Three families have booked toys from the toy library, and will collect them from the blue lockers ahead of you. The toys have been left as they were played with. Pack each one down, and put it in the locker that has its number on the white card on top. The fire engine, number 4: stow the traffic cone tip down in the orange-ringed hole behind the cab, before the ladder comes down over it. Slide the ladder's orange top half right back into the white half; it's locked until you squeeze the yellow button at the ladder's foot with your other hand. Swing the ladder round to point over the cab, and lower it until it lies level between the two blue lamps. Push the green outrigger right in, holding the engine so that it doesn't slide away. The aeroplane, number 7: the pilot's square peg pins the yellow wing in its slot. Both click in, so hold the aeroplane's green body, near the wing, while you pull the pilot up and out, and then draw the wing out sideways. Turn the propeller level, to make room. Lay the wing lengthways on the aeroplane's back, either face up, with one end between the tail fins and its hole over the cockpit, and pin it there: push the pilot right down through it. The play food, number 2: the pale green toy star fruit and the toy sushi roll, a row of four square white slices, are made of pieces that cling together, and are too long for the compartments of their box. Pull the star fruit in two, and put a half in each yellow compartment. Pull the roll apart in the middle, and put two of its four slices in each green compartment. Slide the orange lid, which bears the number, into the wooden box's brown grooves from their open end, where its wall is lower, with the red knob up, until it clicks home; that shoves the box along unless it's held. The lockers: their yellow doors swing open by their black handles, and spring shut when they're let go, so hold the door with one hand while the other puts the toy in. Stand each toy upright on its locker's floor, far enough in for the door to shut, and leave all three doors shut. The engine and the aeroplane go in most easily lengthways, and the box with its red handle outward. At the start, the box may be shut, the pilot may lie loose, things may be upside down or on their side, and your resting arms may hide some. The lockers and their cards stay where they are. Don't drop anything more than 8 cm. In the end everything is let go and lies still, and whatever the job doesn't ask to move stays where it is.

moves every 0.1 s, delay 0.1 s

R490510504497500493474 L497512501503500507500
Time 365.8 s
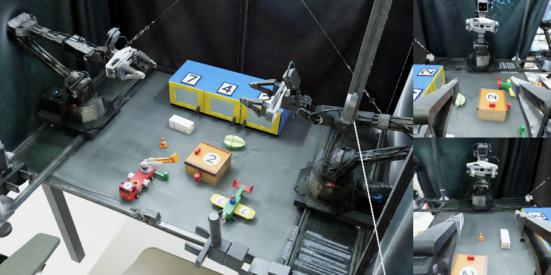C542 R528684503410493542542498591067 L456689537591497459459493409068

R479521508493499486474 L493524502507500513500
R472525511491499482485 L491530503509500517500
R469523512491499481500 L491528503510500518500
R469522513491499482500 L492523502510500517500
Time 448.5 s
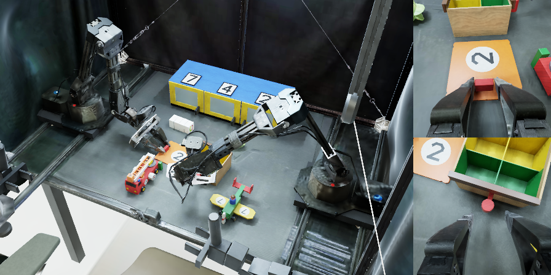C542 R493756482513577563598499481040 L466765522578542453447501415028

hold
hold
hold
hold
R499481513499493500515 L491489505
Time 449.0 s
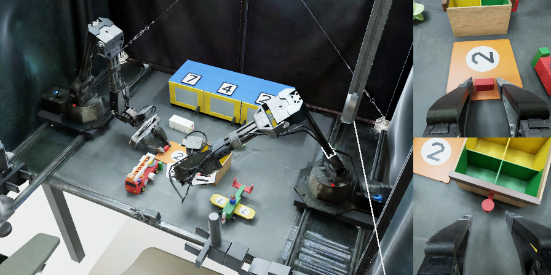C542 R493756482513577563598499481040 L466765522578542452447501415030

R498463526498487499515 L483477510
R499458533498485499508 L485474520500499500524
R501464535499488499500 L492477528500498500524
R502472530499489499500 L497482530500497500513
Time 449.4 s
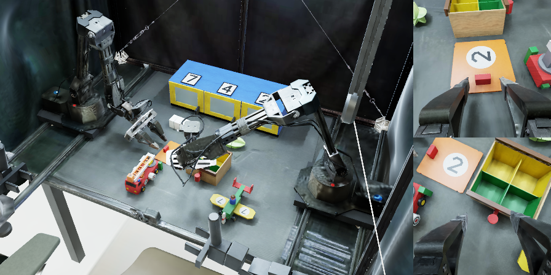C542 R490744488503578562600499497054 L462760526576543452446502416046

R502478529498489499500 L500487535
R502482531498487498500 L503489537499499501500
R502487530498489498500 L504490537
R502493531498488499500 L504491538500498502500
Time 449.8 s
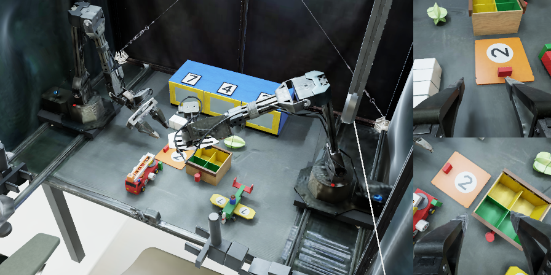C542 R490734499493580560599498515054 L463756540577545454448502415053

R502498532498487499500 L505490537
R501501530498487498500 L508490536
R502503532498487498500 L510490538501499500500
R502505532497486498500 L510489538
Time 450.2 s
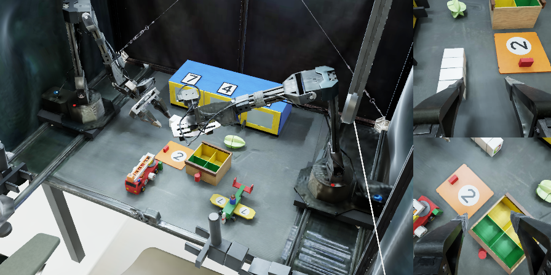C542 R489732509483581557595497532054 L464754551575547454448500415053

R501506530497488499500 L510489537501499500500
R501506534497486499500 L514499525
R500506537496483498500 L518508512
R501506528497489499500 L514506503
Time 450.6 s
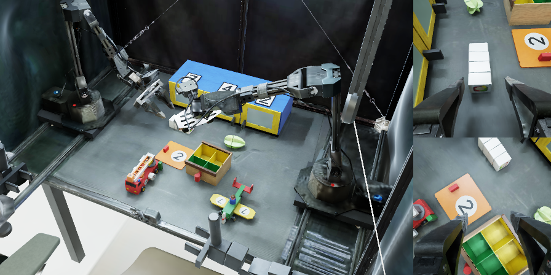C542 R488732519475582551587496548054 L467754560575549455449500414053

R501505530496489500500 L510500501
R498505531496485500500 L506496500
R497505537495483500500 L505495499
R497507542495485501500 L504495500
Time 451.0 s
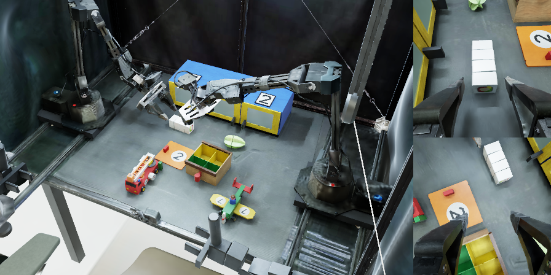C542 R488732529468584543576495565054 L468756561575549455449500414053

R495517539495486501500 L505494500
R494525534495486501500 L503496500
R495524524496491501500 L502497500
R496524521497493502500 L502497499
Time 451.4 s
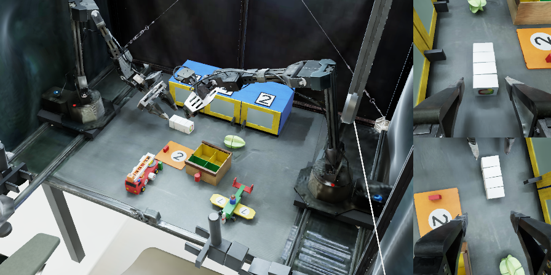C542 R487737542462586533560496580054 L469755561576548455449500414053

R495524519497493502500
R495525517497494501500
R498522518497497501500
R498516513
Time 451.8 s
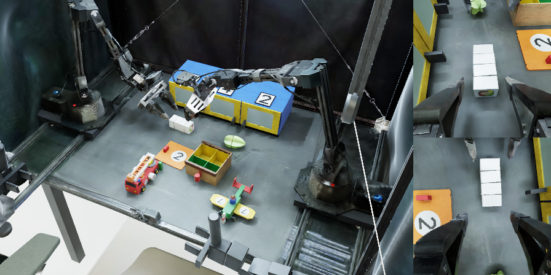C542 R486744547459587527551498586054 L470755561576547455449501414053

R497514509
R496513506499500501500
R496514506
R497513506
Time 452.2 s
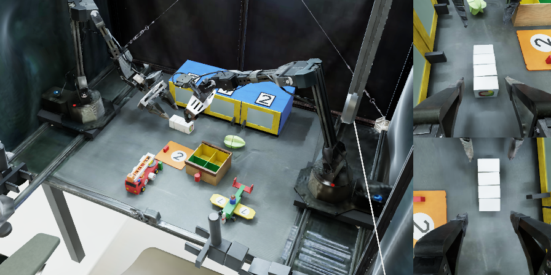C542 R486748549458587525549498587054 L470755561576547455449501414053

R498512506
R497510507
R497512506
R498510506
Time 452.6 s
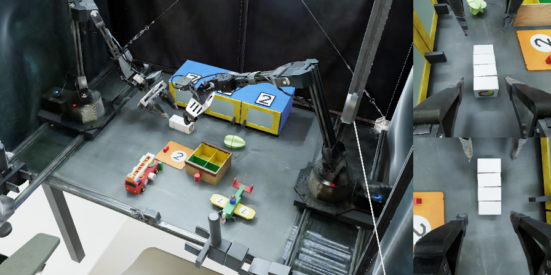C542 R485751550458587525549498587054 L470755561576547455449501414053

R499506506
R500503505
R500504504
R500504504
R500504504
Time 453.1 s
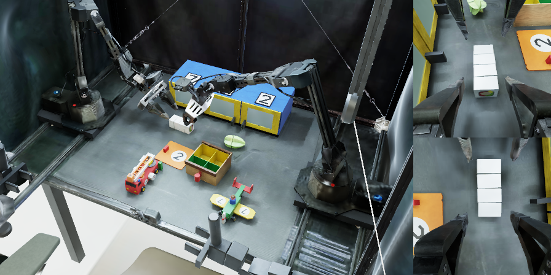C542 R484753550458587525549498587054 L470755561576547455449501414053

R501502504
R500501502
hold
hold
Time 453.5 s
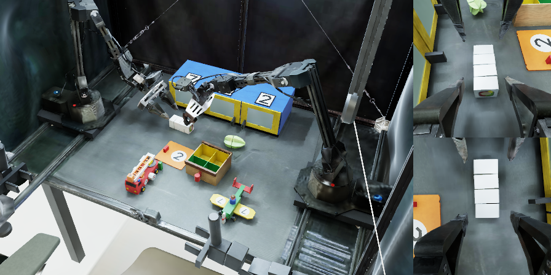C542 R485753552458587525550499586054 L470755561576547455449501414053

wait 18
R497508502499499500500 L503505498
R493512503 L506509495
R493514504 L508511494
R494511504 L506509495
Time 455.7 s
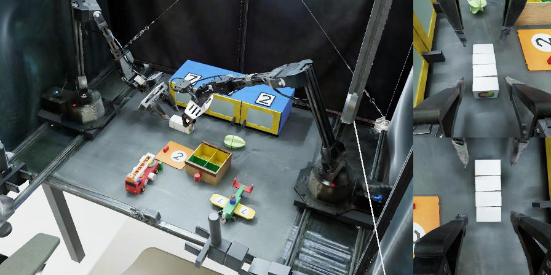C542 R483757552458587524550500587054 L471757559576548455449500414053

R496509503 L506507497
R497507502 L505506497
R497507502 L505506497
R496506502 L505507497
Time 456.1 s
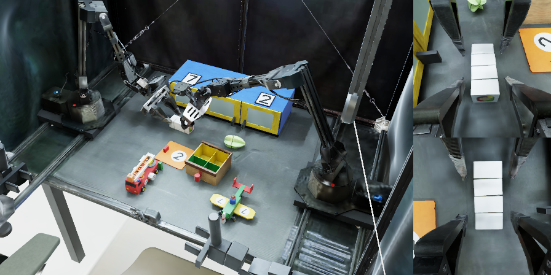C542 R482760553458587524550500587054 L472759558576548455449500414053

R497507502 L505507498
R497505501 L504505498
R498503501 L502503499
L501502500
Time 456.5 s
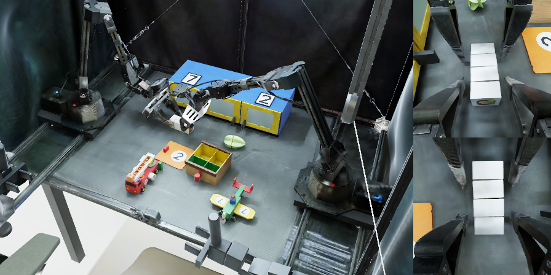C542 R481762553458587524550500587054 L474761558576548455449500414053

hold
hold
R500499500501500501460 L500500499500500500460
R499499500501500501460 L500501499500500500460
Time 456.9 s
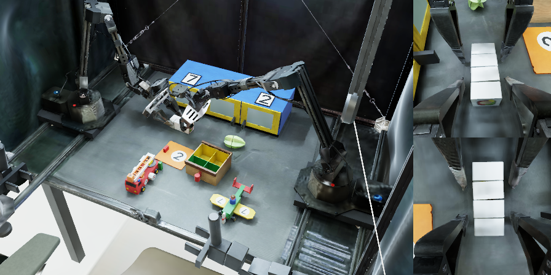C542 R481762554457587525550500587047 L474761558576547455449500414047

R500499500500500501460 L500500500500500500460
R501500499500500500465 L499501499500501500464
R501500498500500500465 L500500500500500500464
R502501499500500500465 L500500500500500500464
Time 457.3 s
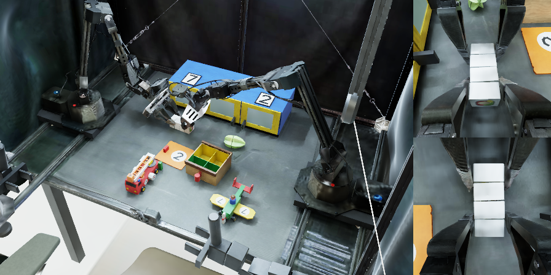C542 R481762554457587525550500587037 L474761558576547455449500414037

hold
hold
hold
hold
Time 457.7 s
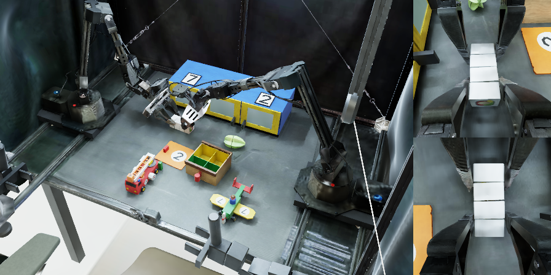C542 R481762554457587525550500587037 L474761558576547455449500414037

R505499498 L496499502
R507498495 L492498503
R509493495 L491493506
R508488495 L490489508
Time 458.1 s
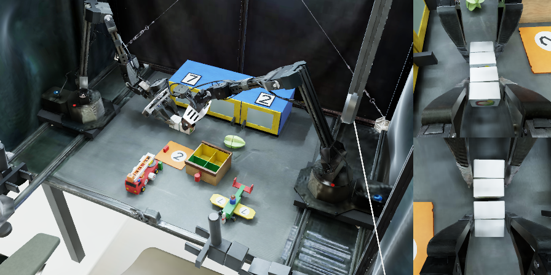C542 R482762553457587525549500587037 L473761557575547454448501415037

R506476498 L492478507
R503465501 L494469504
R501472501 L496477504
R499482504 L496491503
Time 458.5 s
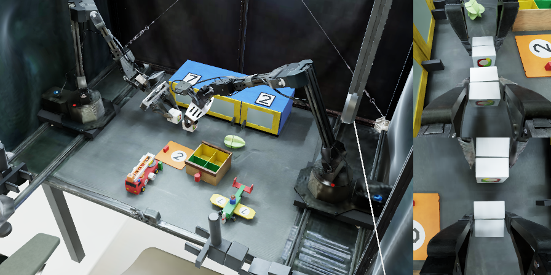C542 R484755550458588524548500587037 L472752558576547454448501415037

R497490506 L497499504
R497490506 L497501504
R497490505 L497501504
R496489506 L497501503
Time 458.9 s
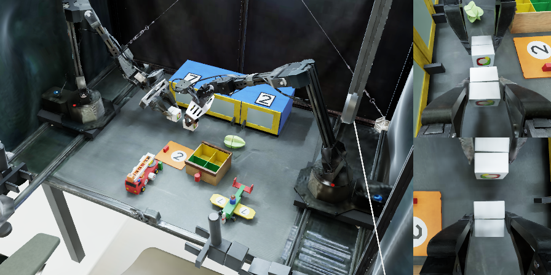C542 R485755550458588523548500587037 L472751558575547454447501415037

R497492506 L497501503
R499496503 L499500502
L499501501
hold
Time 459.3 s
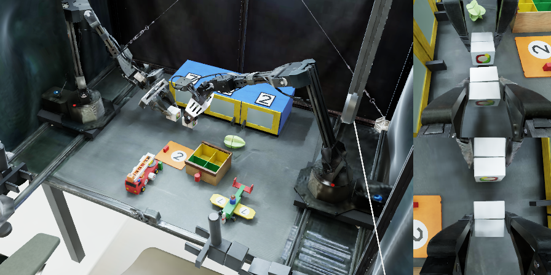C542 R484753552457587525549500587037 L471751559576547455449500414037

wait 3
R504491491 L500493487499500501490
R507481481498500501490 L499486473498501501490
R509476472 L498482461498502501490
R508485475 L498487468498502501490
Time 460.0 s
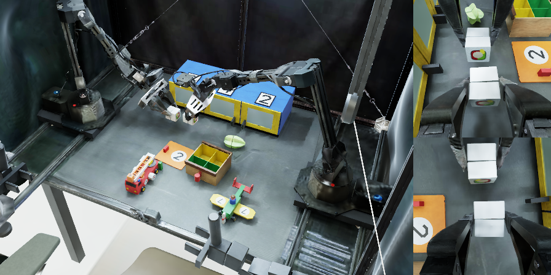C542 R486746549455586525551501586037 L471748553576547455450498414037

R509492470497499499490 L500487469498501501490
R511494465497499499490 L501486467497501502490
R513493462497499499490 L501484459497502502490
R509497470497499499490 L502489470
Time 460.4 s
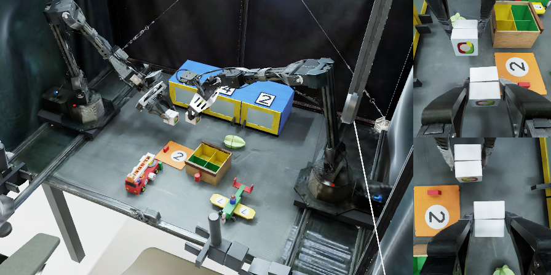C542 R488740542454586524551503586037 L470744544574548453449495414037

R511502468497499499490 L510488471498501500490
R514507462497499499490 L517487468
R515508456497499499490 L518486460497502499490
R514508455497499499490 L522490458498502500490
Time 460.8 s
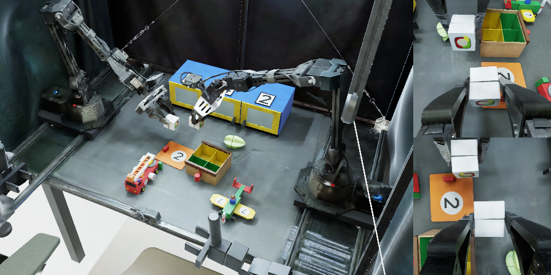C542 R492738529453585522551506586037 L472741532573548451449491414037

R516510455496499499490 L526493460498502500490
R517510456497499499490 L528495460
R513510468498499499490 L521494471
R512510468498498499490 L520495470498501499490
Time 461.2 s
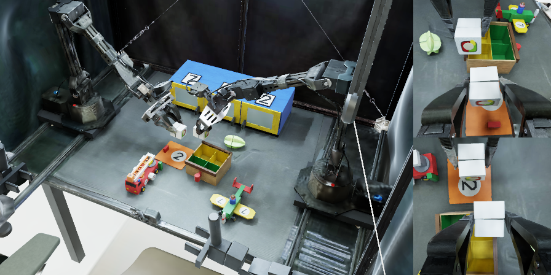C542 R496737518451585520552510585037 L479741521572549450449489415037

R515511465497499498490 L524495467
R517511459497499498490 L527494460498502499490
R513512468498498498490 L520493468498502499490
R512513470498498498490 L520494470
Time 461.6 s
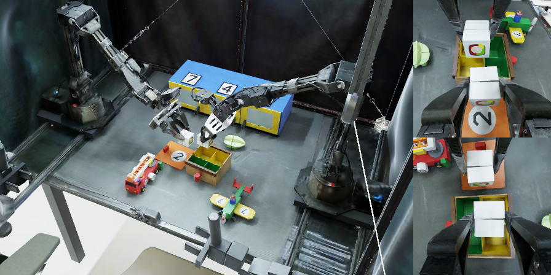C542 R499737507450585518552513584037 L486741512572548450449487415037

R514514472498499498490 L520494471498502498490
R513514472498498497490 L519495469498502498490
R512514474498498497490 L516494472
R511514479499498497490 L514493476
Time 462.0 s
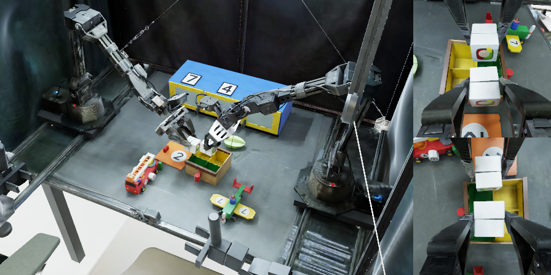C542 R502737498449584516552516584037 L492742504571548449450485415037

R509518485499498497490 L510497481
R507520489499498497490 L508499486499502498490
R506521493500499496490 L506501489
R506521493500499496490 L505499489499502498490
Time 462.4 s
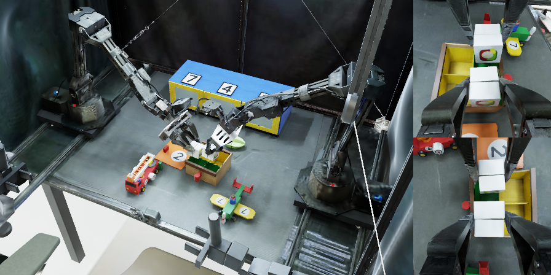C542 R503738495448584515551517584037 L494744501571549449450484415037

R506524492499498496490 L505499489499502498490
R506524492499498496490 L505499489499502497490
R507524493499498495490 L505497489499502497490
R507521494499498495490 L504493489499502497490
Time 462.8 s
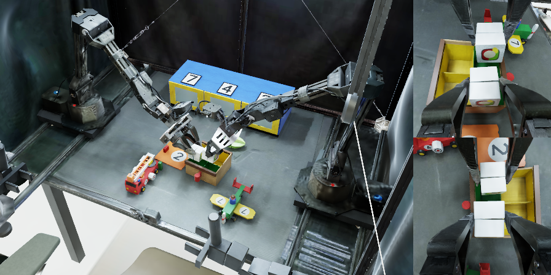C542 R503741494447583515551517584037 L494746501571549449450484415037

R507518494499498495490 L503494490500502497490
R506516495500499496490 L502493490500503497490
R506516495500499496490 L502494491500502498490
R506516494500498495490 L502494491499502498490
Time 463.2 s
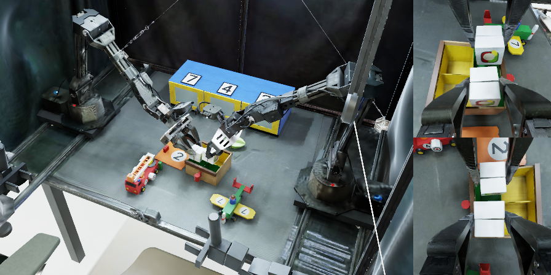C542 R503741494447584516552517584037 L495746500571548449450484415037

R506516495499498495490 L502494491
R505512496499498497490 L502494492
R503508498 L502495495
R501503499 L502497498
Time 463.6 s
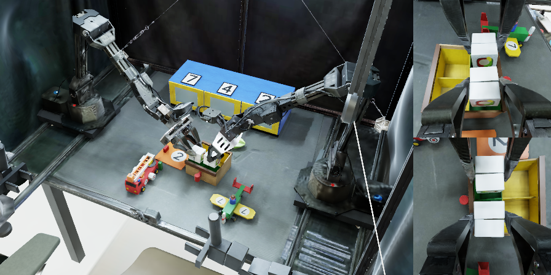C542 R504745493450585514551516585037 L495745499571547448448484416037

L500499500
hold
hold
R500505500 L500504500
R500509499 L501508499
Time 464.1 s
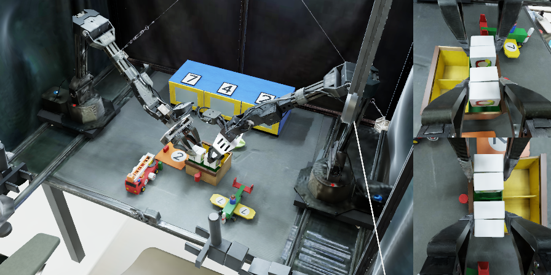C542 R504746493450586514551516585037 L495745498571547447448484416037

R501510499501500499490 L500510499
R501507500 L499507500
R500506499 L499506500
R500507500 L498508500
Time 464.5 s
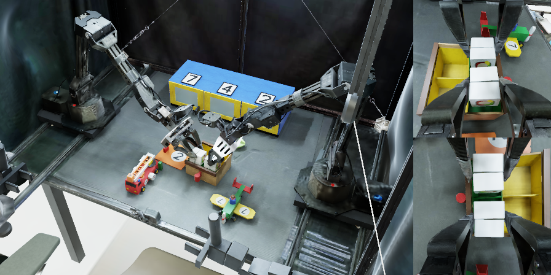C542 R505749492451586514551515585037 L496748498571546447448483416037

R500508500 L499510501
R500508499 L498510501
R500504500 L498508501
L498504501
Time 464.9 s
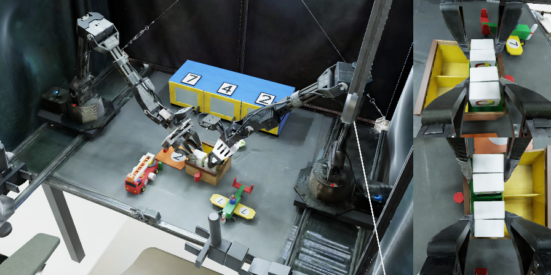C542 R505751492451586514551515585037 L496750498571546447448483416037

L497504501
L498503501
L498503501
L497503501
L497503502
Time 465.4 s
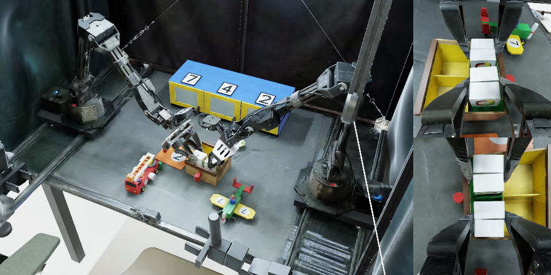C542 R505752492451586514551515585037 L496750498571546447448484416037

L498501501
L498502501
hold
L498501501
hold
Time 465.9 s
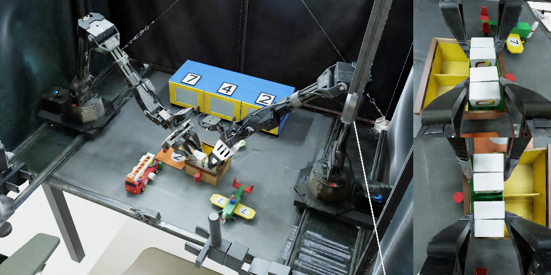C542 R505752492451586514551515585037 L496751498571546447448484416037

hold
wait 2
R500500501500500500514 L500499500500500499514
R500500500500499500508 L500499500501500499508
R500500501500500500506 L500499500500500500506
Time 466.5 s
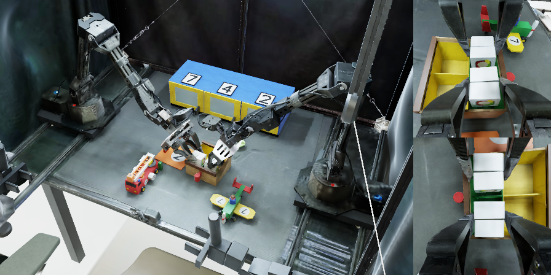C542 R505752492451586514551515585041 L495751498571547447448485416041

R499500501
hold
hold
hold
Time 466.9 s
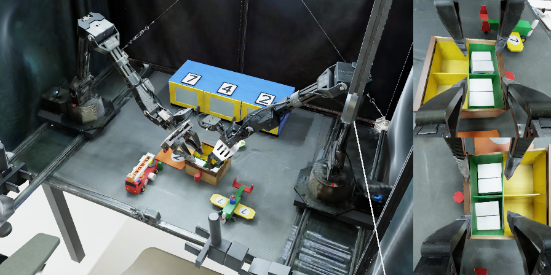C542 R505752492451586514550515585045 L495751498571547447448485416045

hold
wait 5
R503487499 L498487503
R506473499 L496475506501500500500
R517470501504497504520 L507477513506497503519
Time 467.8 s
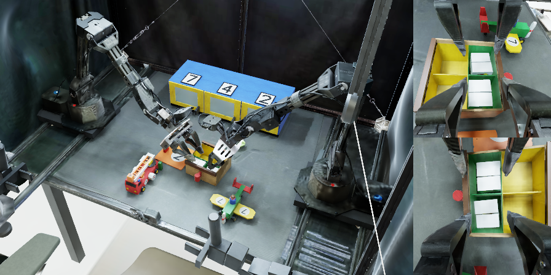C542 R506750492452587514551515585045 L495748498571547447447484416045

R526475504509495507520 L519488519511494507519
R523487504507496505511 L520494515508494505511
R524495509510495506500 L525494518509494506500
R527498516514494508500 L529493523512492509500
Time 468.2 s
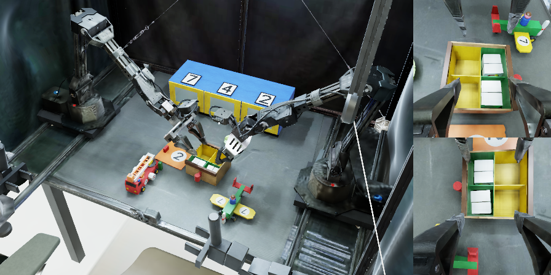C542 R514743493445582519545510589064 L498745503569558457453490412063

R527499523516493511500 L532492531514491511500
R525499527517492511500 L530494535514491513500
R525499530514494510500 L527499535510493512500
R525500530512495509500 L525506537508494511500
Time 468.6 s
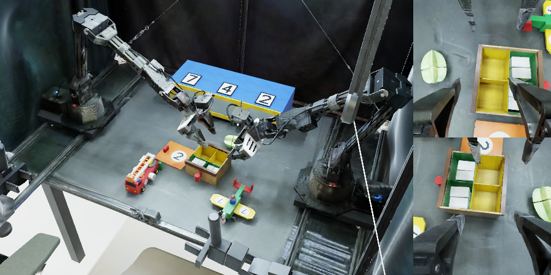C542 R522742500435571528538499593064 L506743513564572473461499408063

R521501523508496507500 L520506530504496508500
R519502520504497505500 L520510528503498507500
R518504519503496503500 L521515528501499506500
R519505520502497502500 L523516532501499506500
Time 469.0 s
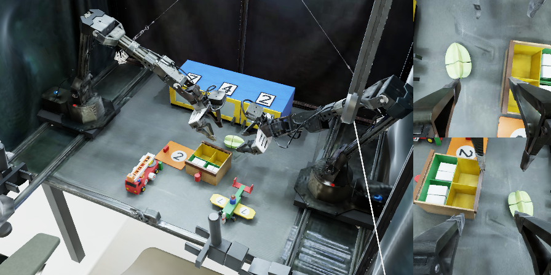C542 R529741510427561532534492594064 L513747525556581480464502407063

R517510523500498503500 L523520524500498504500
R514516525498498504500 L521525514
R509521526496499505500 L514517504
R504521523496501506500 L510506500
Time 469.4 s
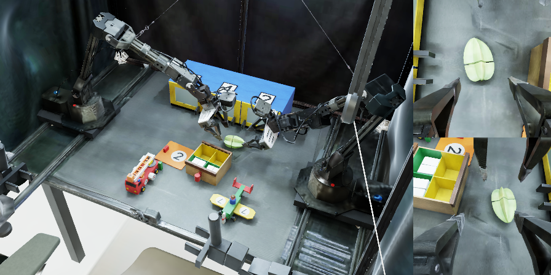C542 R534745518424558530532493595064 L518754531552583481466500406063

R500517521497501506500 L508500500
R499512519498501505500 L507499501
R499507515499502504500 L507498501
R497506511 L507497501
